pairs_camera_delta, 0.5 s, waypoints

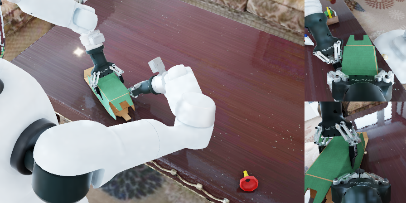R -114 -33 1381, -70 14 70, 60 -40 69, 0. L -148 -27 1329, 31 89 33, -84 43 -34, 89. Camera 1064, 0 -63 -78

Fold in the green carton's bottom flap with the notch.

R: position x=+31 y=-17 z=-12 rotation rx=+1.3 ry=+0.8 rz=+0.7 | L: position x=+0 y=-4 z=-5 rotation rx=-0.5 ry=+0.3 rz=-0.2 grip=-41
